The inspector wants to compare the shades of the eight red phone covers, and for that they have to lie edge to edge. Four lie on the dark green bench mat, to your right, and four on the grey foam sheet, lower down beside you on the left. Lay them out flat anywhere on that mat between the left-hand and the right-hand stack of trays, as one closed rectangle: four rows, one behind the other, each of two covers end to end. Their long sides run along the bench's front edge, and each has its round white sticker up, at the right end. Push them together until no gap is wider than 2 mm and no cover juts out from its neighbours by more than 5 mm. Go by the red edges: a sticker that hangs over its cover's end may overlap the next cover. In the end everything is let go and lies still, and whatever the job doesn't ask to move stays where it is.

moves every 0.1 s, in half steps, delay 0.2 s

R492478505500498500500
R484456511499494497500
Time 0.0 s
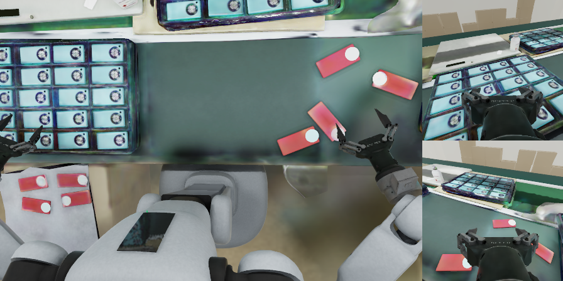C598 R568722253472558576593497537103e543692121 L332723253527557577594500467102e363694122

R474468512498480492470
R467492508497468486470
R469518500491464485477e573446507
R473526495491464485493e575438508
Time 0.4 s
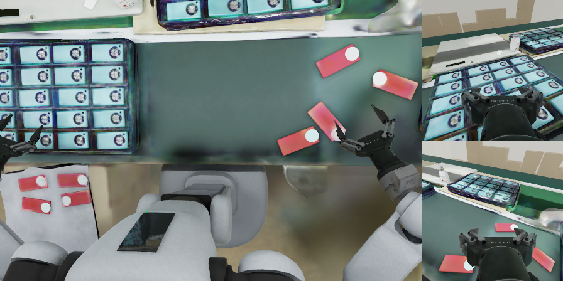C598 R563716255465561572587493548079e550688123 L332723253527557577594500467102e363694122

R474532489489464484500
R476534485489466484500
R481534486490466482500
R483534482489466484500e559440522
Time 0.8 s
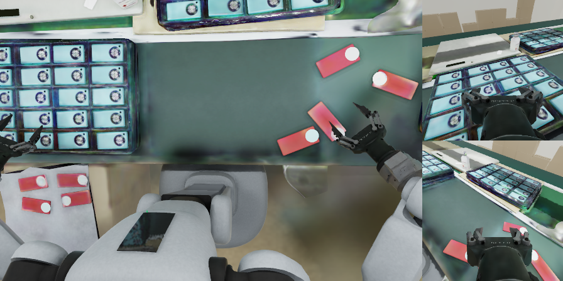C598 R558721254457568559574488567073e562680125 L332723253527557577594500467102e363694122

R485532479489466484500e563432524
R490534475488466481500
R492534474488466481500
R491532476490466482500
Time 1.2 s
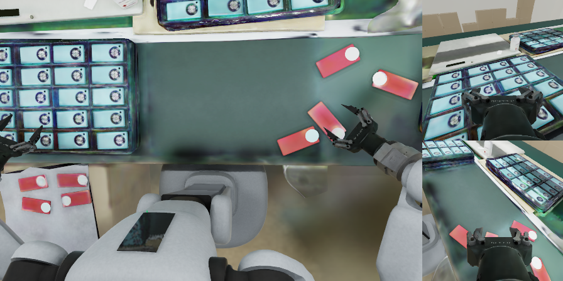C598 R555727251454577543553485583073e572669130 L332723253527557577594500467102e363694122

R494532475490466482500e545438537
R492532474490466482500e545432541
R495532474488464481500
R497532475490466482500
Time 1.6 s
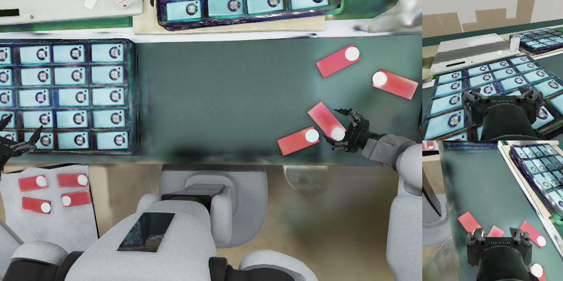C598 R553733246456586525527486595073e581659138 L332723253527557577594500467102e363694122

R497528475490466482500
R497530475490466482500
R495528478492464483500e527452552
R496528479493464484500e523452554
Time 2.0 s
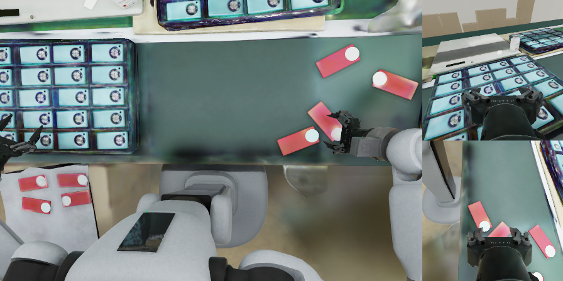C598 R553739241463592511505490599073e587651146 L332723253527557577594500467102e363694122

R498528480493464484500
R497524482492468486500
R497518486495478490500
R498514492497484493500
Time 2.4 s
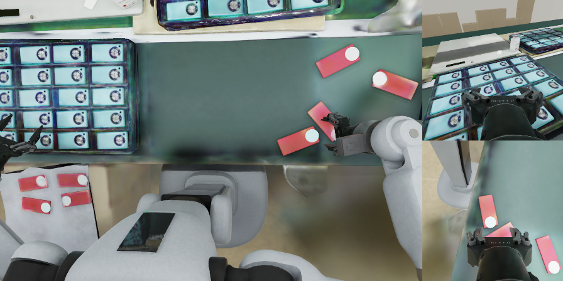C598 R553744238474596497477496597073e591642157 L332723253527557577594500467102e363694122

R498514492498488496500
R499514495498490496500
R501514494499490495500
R501514494499490495500
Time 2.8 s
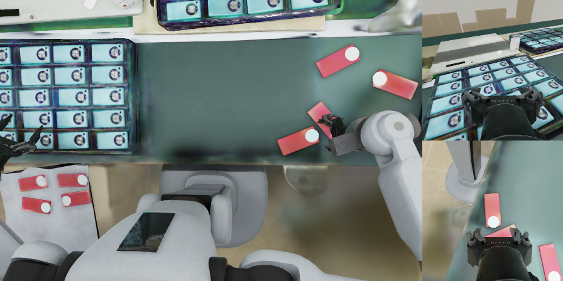C598 R552747237477597494469498595073e593640162 L332723253527557577594500467102e363694122

R497512493498490496500
R498510496497494498500
R499506497
R502502497
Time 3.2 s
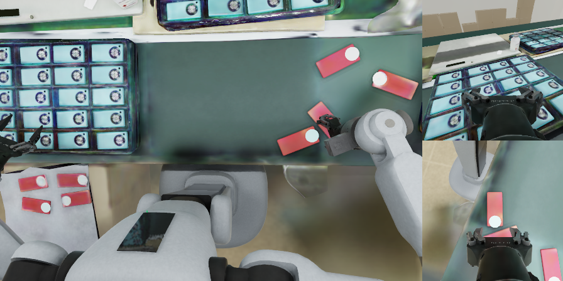C598 R552749236480598492463500593073e593638165 L332723253527557577594500467102e363694122

hold
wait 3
R482522491 L491504476
R464544485 L484510453499502502500
R455554475 L476514436497506510471
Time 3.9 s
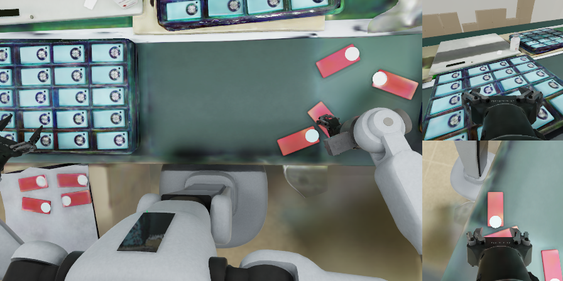C598 R552750236481598492463500593073e593637167 L332723252527557577594500467102e363693121

R456554476500498500500 L474510435496510518471e495444450
R453542474 L473510432495512520478e490436447
R452530471 L476508432495512520494
R463520480 L475508433494514517500
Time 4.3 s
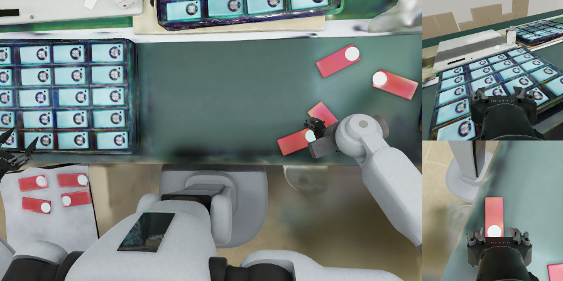C598 R544760233480598493463499593073e594633176 L328725240526561575592508461076e364687114

R478516486 L473508432494514517500e492442463
R493510493498500499460 L471510433494514517500e488434462
R496504495498500499460 L473514432492514516500
R498502499500500500460 L474516435493516515500
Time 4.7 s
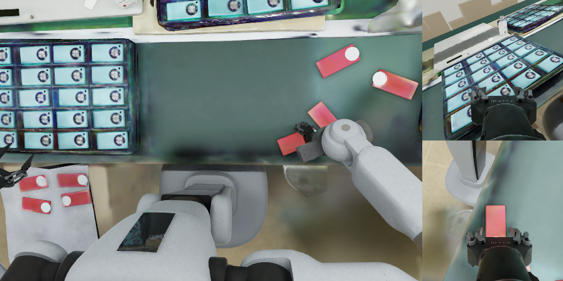C598 R538764230481598492463500593064e593631182 L323727225525567569585519450073e363675106

R498502499500500500460 L472518434493516515500e488442477
R486478508500502500460 L470524435492514514500e483434478
R475454518499504502460 L473530437489516514500
R457450537501510505490 L474536442489518514500
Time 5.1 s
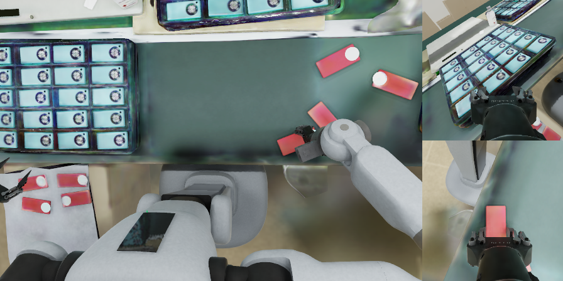C598 R538763229481598491464502593055e593631183 L318730212526573563576526440073e362666101

R449462546503518507490 L475540445490518513500
R443476547502518504490 L476548450490518513500e478460498
R441482546501516503490 L477552453490518513500e472458499
R442488542498512503490 L479558457487518513500
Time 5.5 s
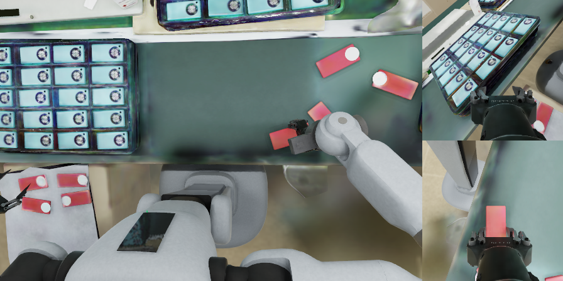C598 R528755237477597494475500597055e592629188 L313738202525580555564529429073e359660101

R443492543498512503490 L480562464487518513500
R446496547499512502490 L482562475488520512500
R444498546499510502490 L482562480488520512500
R442500545499508502490 L484564481486522512500
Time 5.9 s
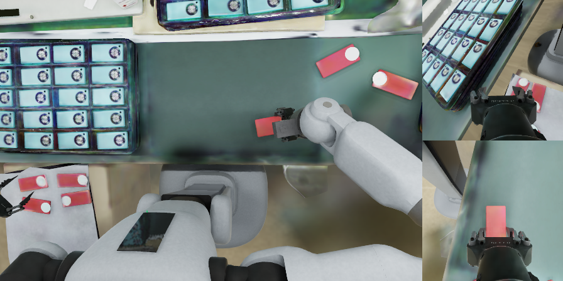C598 R516753246473596495486501599055e589627202 L308750194524587544550528418073e353657102

R442500545499508502490 L486566484484522511500
R442500545500506500490 L487566490484522511500
R441500546500506500490 L488566488484522511500
R441496546500506500490 L490568489481524512500e456500534
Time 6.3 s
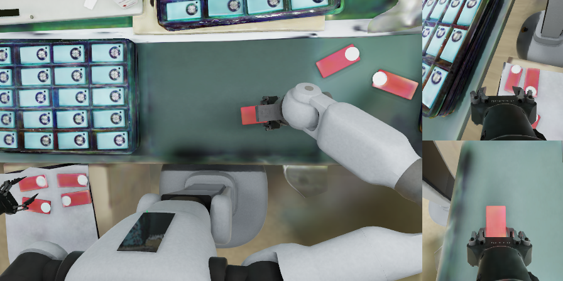C598 R506753254472596496491502600055e584627213 L305762191522592531536522409073e348659107

R444492546499504497490 L491568492479524511500e449498541
R445492548499504497490e451488569 L493562493480522509500
R444496553e444486569 L493558493480520509500
R451502554503502495490 L495546497484518507500
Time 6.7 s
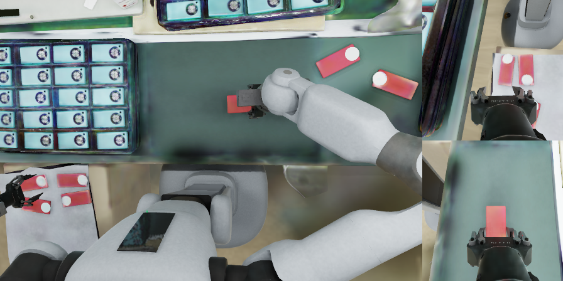C598 R495752262472596496496503600055e577628226 L303775189518597515518512402073e340660114

R449504553504502493490 L497536501488514504500e465496537
R465502530 L498520499492506502500e475490522
R470508526501502498490e454484540 L499512497495504501500
R470514526500502496490e444480546 L500512493
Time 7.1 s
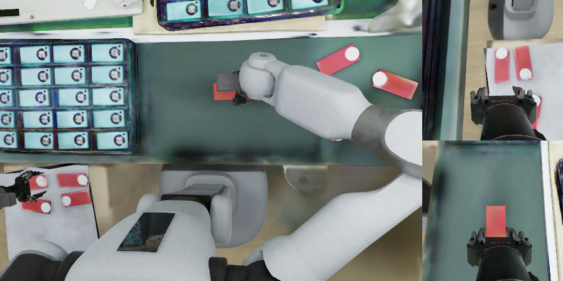C598 R484752272475597498498501600055e566627239 L302784189515599503506502400073e333661121

R471512532501498494490 L499512497497502501500
R485506521 L498506499e488490512
R488512512501502498490 L499504502e487488511
R486516508e462484524 L499504497
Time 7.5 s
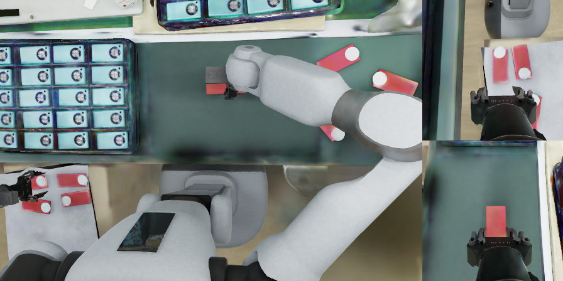C598 R479755276477597498499502600055e558625245 L302785188514599501505500400073e332660123

R484516507501500498490e456476527 L500506496
R495510511503498495490 L499504497
R495508509
R494508506
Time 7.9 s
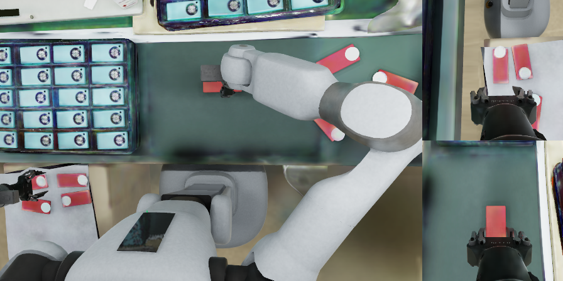C598 R476758278478597499500501600055e552623249 L302786188514599500504500400073e330659124

R493510503e469484516 L499502502e490490508
R491508504e464478518 Le490488508
R498506508502500497490 L499502495
R498504508 L500504496
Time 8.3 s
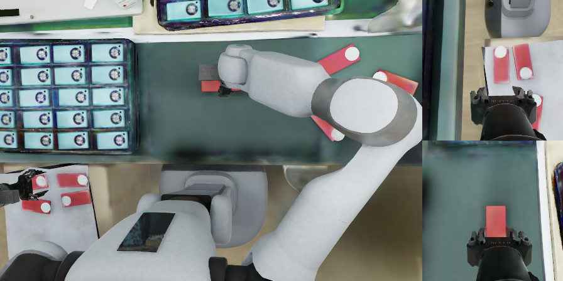C598 R474760279478597499500501600055e548623251 L302786188514599501504500400073e330658124

hold
Re487490506
Re488490504
hold
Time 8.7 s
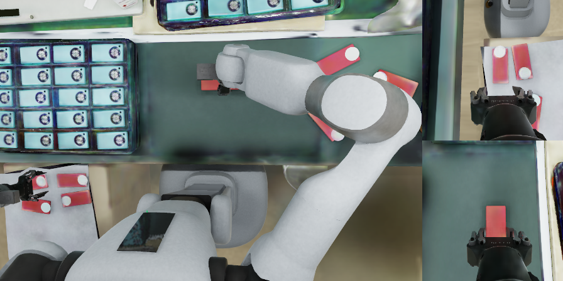C598 R474760279478598500500501600055e546621252 L302787188514599500504500400073e329658124

hold
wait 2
R502508501 L514514499
R504520500 L528528496
R504524500500500500506 L539536498
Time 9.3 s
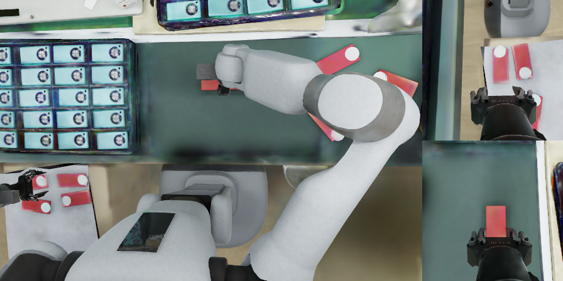C598 R474760280479598500500500600055e544621253 L302788187514599500505499400073e330658124

R504520498e480500509 L538534500
R499512497500500500508e478492510 L538534502
R503504499 L537534501
R502500501500500500514 L545530504
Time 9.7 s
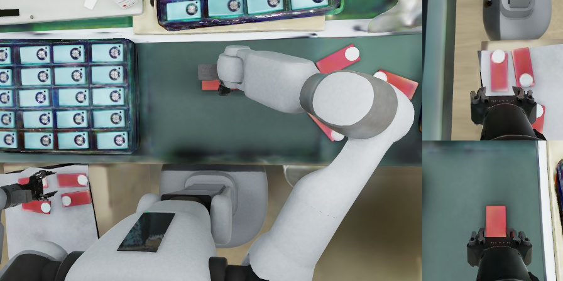C598 R474764280478598500500500600055e543622253 L308794186514599500505499400073e331661124

R502498501500500500508 L550526507
R500496500498500499505 L540520508
R500492500e486484503 L524514507
R512468496501502498500e500462493 L509510505500502500460
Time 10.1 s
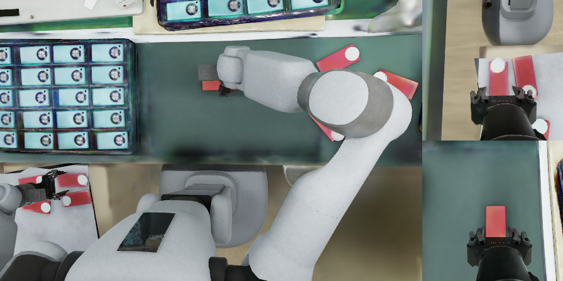C598 R475764280479598500500500600064e542619253 L317800186514599500505499400073e333665123

R527444491501504498500 L504506505500502500460
R521458489 L500502504500500500460
R531474484499508497508 L500500504500500500460
R550478472498514496508 L500500504500500500460
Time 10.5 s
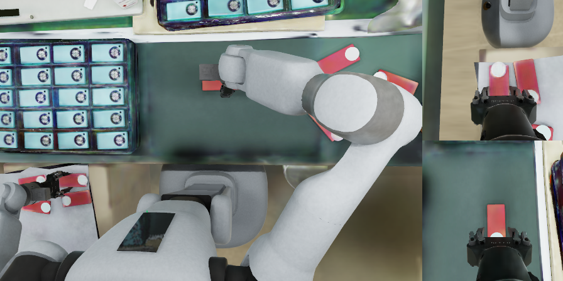C598 R477757279479598500502500600064e543614252 L319802186514599500504499400055e334666123

R561478469498516496507e529462471 L501470503502500501460
R558486470499516495500e522464476 L502440504
R541494478499510495500 L505446503
R537498478498508496500 L512446507504500500490
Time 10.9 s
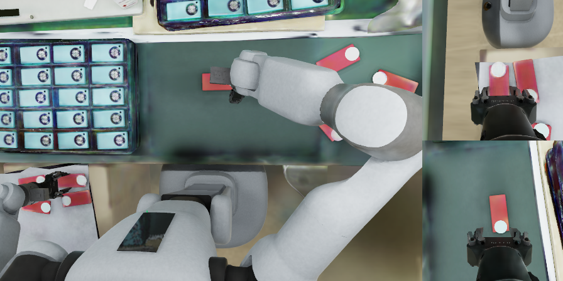C598 R487753275482598502511500599071e549608247 L318798186514599500505499400055e334664122

R539498479498510499500 L516436500507500500490
R544498478498512499500e510476483 L518426501507500500490
R528498484499506497500e491474495 L514452504
R530498485500504496500 L519452507505502499490
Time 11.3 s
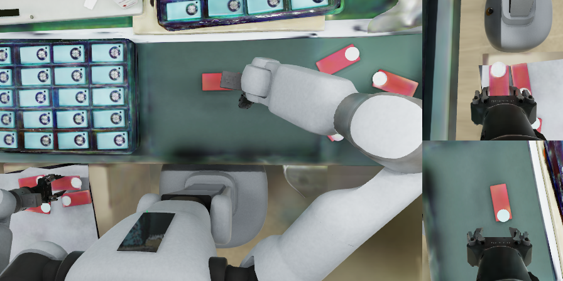C598 R495752271484599502518501598072e553605243 L320786186514599503505502400055e336656116

R535498481499508497500 L527440502505500496490
R544500478497512498500 L531430503505500496490
R528500484498508499500e500484493 L520454505
R529500487499506497500e494482494 L526458507504502498490
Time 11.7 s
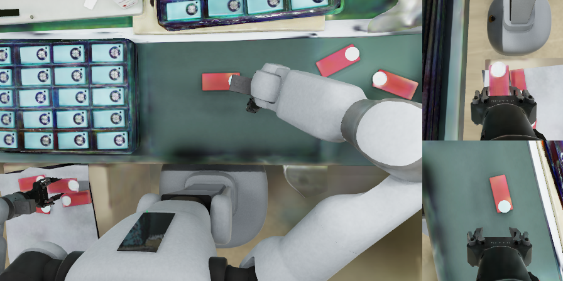C598 R502752268486599502524501597072e554602241 L325773186516599506506505400055e340650110

R536498482498506496500 L536446506
R544498478498510496500 L544436508505502496490
R530498485498508499500 L531458507
R528498484498506499500 L533462508502502497490
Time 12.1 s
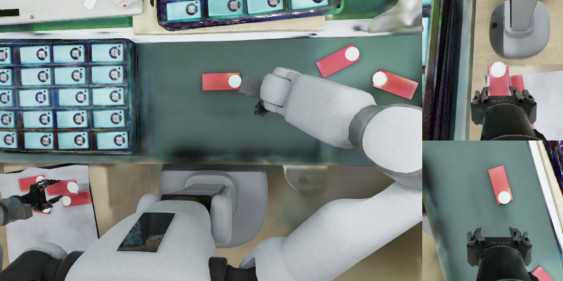C598 R509752265489599502529501596072e555599238 L331764187518598509506508400055e343645107

R536498482499508497500e507484485 L545452511502502497490
R546498479499510497500e509484482 L552446515503502495490
R555496475499512497500 L553450516503502495490e524502484
R563496473499514497500 L551452520503504495490e520508486
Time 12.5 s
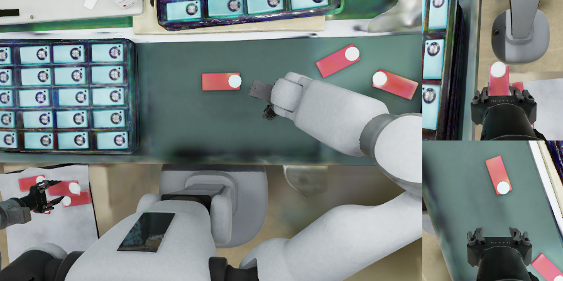C598 R515751263490599502534501594072e558598235 L337756189520597510506509401055e346642104

R565496470499514497500 L556454527504502493490
R565496470499514497500 L555458529503502495490
R566496468499514497500 L557462530501502494490
R566494468500514500500 L558464531501504494490
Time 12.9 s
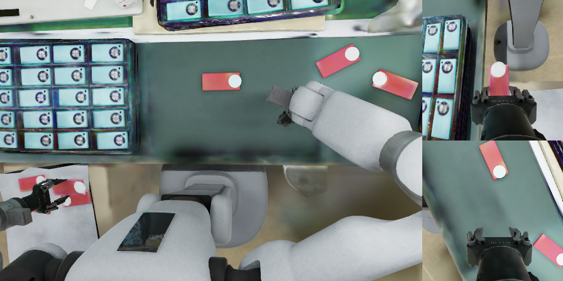C598 R529750257493600503543501590072e564595227 L349747193525596511506510401055e348642102

R564494469500514500500 L556466534501504494490
R565496467500516500500 L558468540501504494490e464494525
R563498466500516500500 L556470543501504494490e456494534
R565498467502516501500 L556472539500504496490
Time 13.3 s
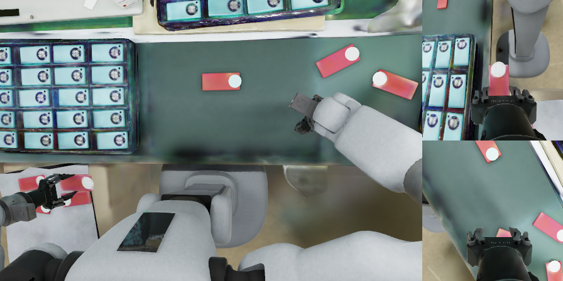C598 R541750252494600504551500586072e570593219 L359741199529595511505510401055e345643104

R564498469502514501500 L552474541500502496490
R565500467502514501500 L555476545501504494490
R566502468503516502500e528502442 L555480545500504493490e439496561
R567506466502516504500e528506442 L554480547499504495490e436490571
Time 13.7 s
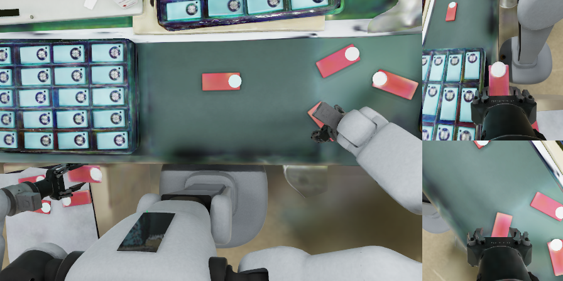C598 R554749245493600505559500581072e574591210 L370736207533594511505510401055e336643112

R560512471502516504500 L550484545498504496490
R558514474502514504500 L552484548500504496490
R543518479502512504500 L551484550500502496490
R535520484503510502500 L550486549500502496490
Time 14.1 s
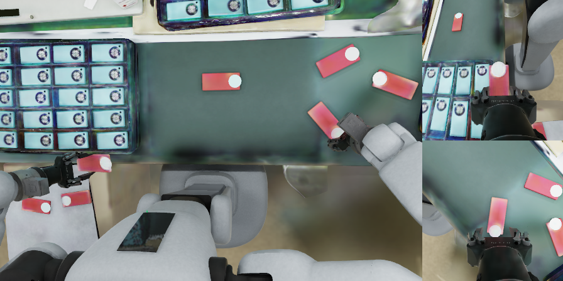C598 R566751239492599508567500574072e579592201 L380732217537593509504508400055e325644127

R520518491501506503500 L549488551500504496490
R513518494501504503500 L546490551498504496490
R505516499 L543492552
R502514497 L543494552499502497490
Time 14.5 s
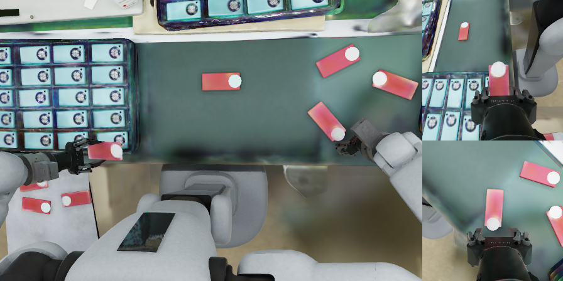C598 R572754237490599510572500570072e581595199 L391730227540591508503507400055e316644145

R501508498 L543496552
L542498554
L542500554497502501490
L540500553
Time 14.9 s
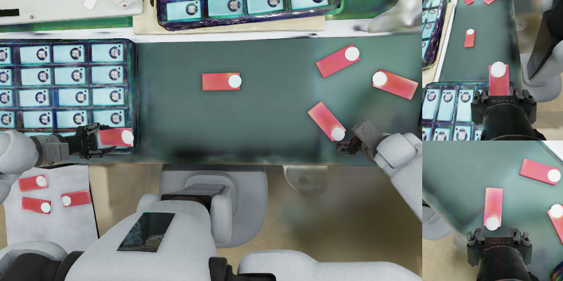C598 R572756237490599510572500569072e582597198 L400728237542590507502506400055e310639167

L537502558
L539504554498502503490
L539508554
L540510557498500503490
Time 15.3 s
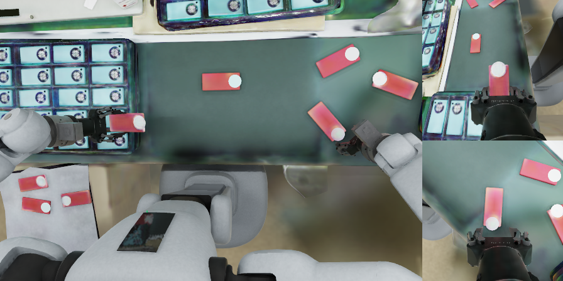C598 R572756237490599510572500569072e582597198 L410728248542591505501505400055e311628192

L541512556497500505490
L541514556499502506490
L542520554499500506490
L540524553499500506490e564470591
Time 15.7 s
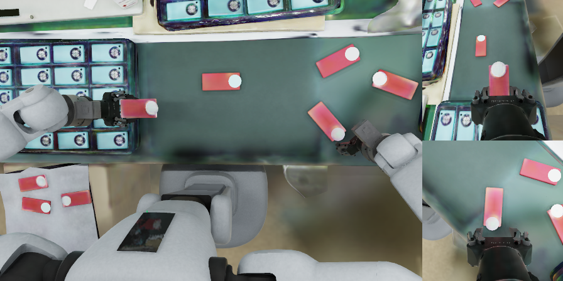C598 R572756237490599510572500569072e582597198 L418731259539592502500503400055e320621214

L540528550500500507490e572468589
L536532552501500510490
L537540543498500511490
L536546541498500511490
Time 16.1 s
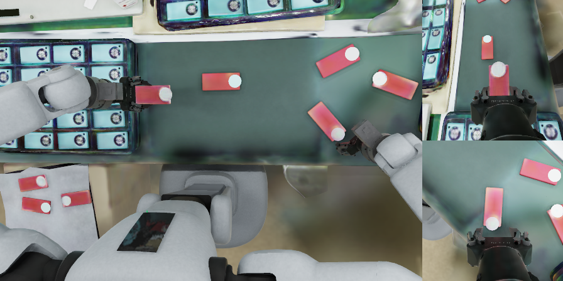C598 R572756237490599510572500569072e582597198 L427736268535594501500502400055e332617232

L535550535497500512490e589490569
L532554531499498513490e598486567
L523552528501500514490
L516548517500500512490
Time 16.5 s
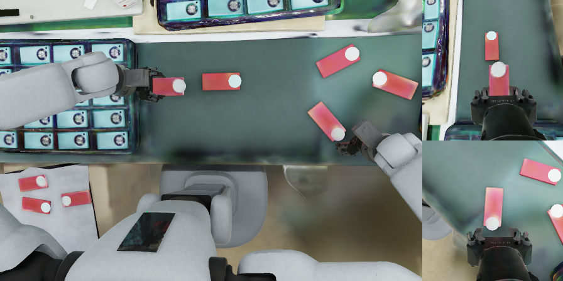C598 R572756237490599510572500569072e582597198 L436747276526597500500500400055e349618247

L513542510499500509490
L510522506e555480522
L510516506500498504490e560468520
L503516511501500505490
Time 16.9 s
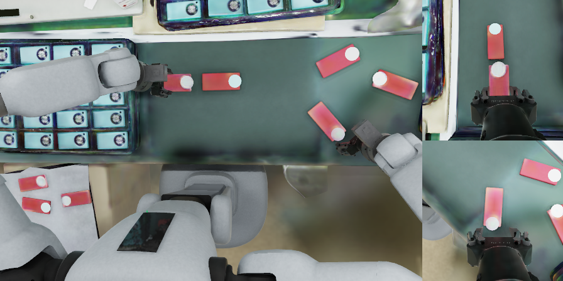C598 R572756237490599510572500569072e582597198 L438754278520598499500499400055e361619253

L504520505500500504490
L506518501e542488512
L506514501501500503490e548480510
L500508507
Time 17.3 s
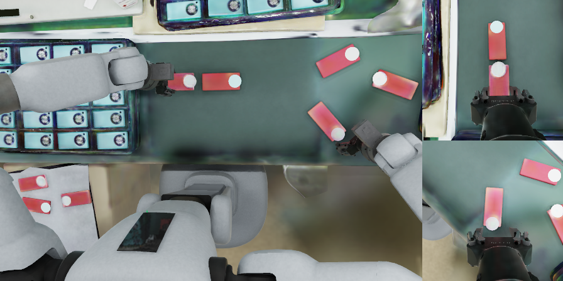C598 R572756237490599510572500569072e582597198 L440759278517599498501498400055e370616256

L502508504501500503490
L506508501e527496505
L505510499499500502490e531494507
L501506503
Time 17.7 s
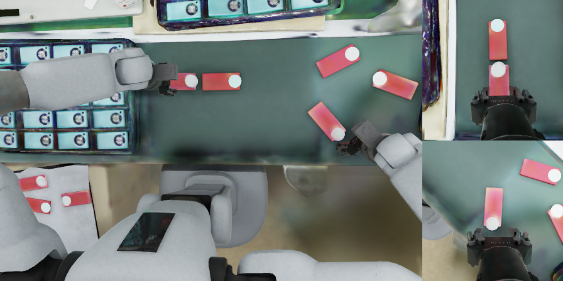C598 R572756237490599510572500569072e582597198 L441761279515599499501499400055e376614258

L502502504
hold
hold
hold
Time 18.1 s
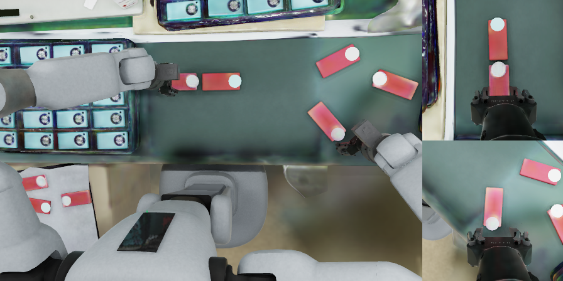C598 R572756237490599510572500569072e583598198 L441761280514599499500499400055e379614258

hold
R484506511500504500500 L513510498
R466514521498508499500 L525520497
R452518525500510500500 L521520496500500500506
R452518525501510503500 L509514501
R456522527 L502508504500500500508
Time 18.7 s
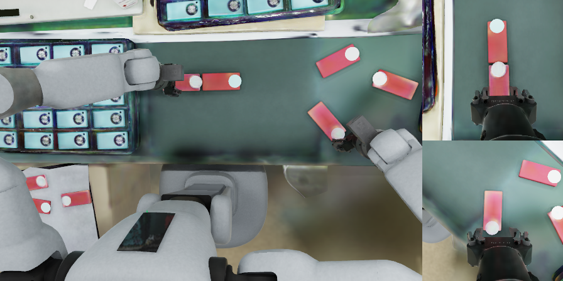C598 R568758240492599511575499566072e584601199 L444764279514599499500499400055e381616259

R462524535 L503504502
R474520527 L503500499500500500514
R486516515 L501498498500500500508
R496512502498500499460 L501494498500500500505e509490501
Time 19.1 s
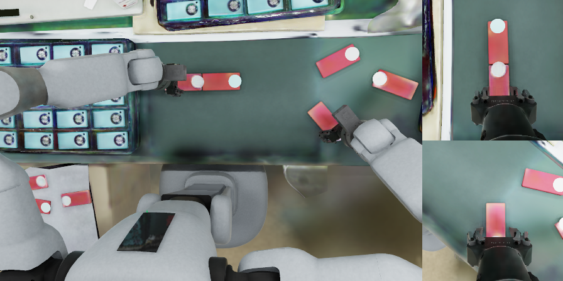C598 R561763246490599511577500564072e586608200 L444765279514599499501499400058e382617260

R500506500498500499460 L501492498e508486498
R498502499500500500460 L493464496
R500500500500500500460 L483440490
R500500500500500500460 L485444491499500502500
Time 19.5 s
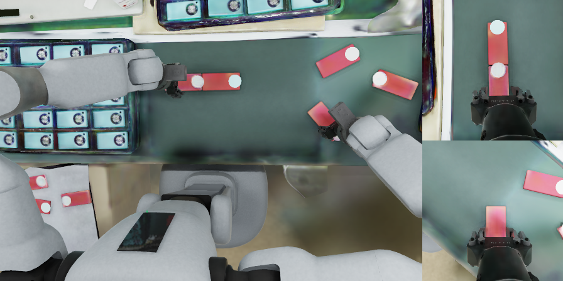C598 R560764247491599511577500564054e586610201 L444763279514599499501499400064e382614259

R486478501500498500460 L472446473498502503508
R472454504 L454436460498504503508
R449450511500488500490 L443440458498504503506
R437462511503480499490 L449456457e482436468
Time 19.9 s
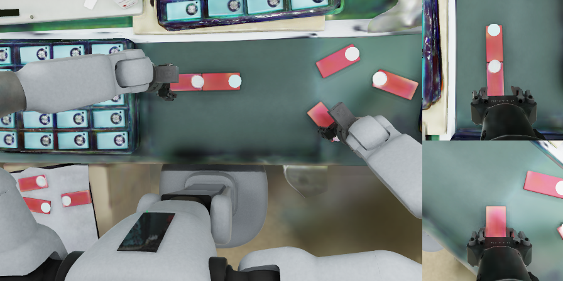C598 R558760247491599510576500565054e585608202 L438750275513599499500499400070e377604255

R428474510503478499490 L447466456498502503500e491440469
R425480511500478500490 L445468459
R424488513500478500490e473488552 L444472457498502503500
R425492511503478499490e470490557 L445474455
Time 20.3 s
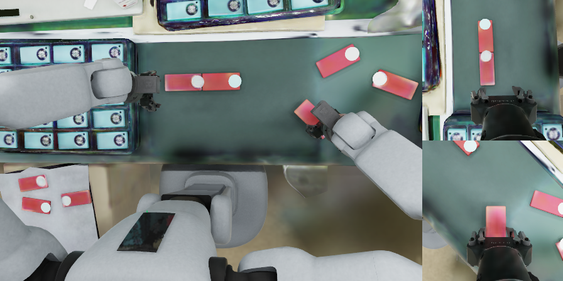C598 R547755249490599511568499573054e583603205 L429743268511599498499498400071e373593249

R423496507503478499490 L445476455499502502500e487452464
R421496506502478501490 L444478454e491452462
R423498507502478501490 L443480456498502503500
R427500509501478498490 L442482453
